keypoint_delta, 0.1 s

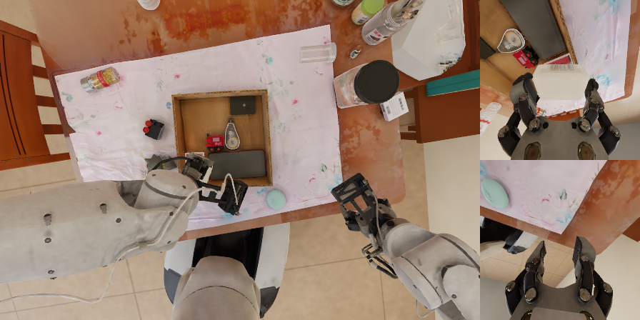R 285 592 -183, -10 98 14, 82 0 57, 54. L -109 589 -119, 3 100 -2, -35 -1 -94, 93. Camera 706, 0 99 -13, 100 0 0

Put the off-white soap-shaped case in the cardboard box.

R500500500504500502496500497 L529499523523500537483500465
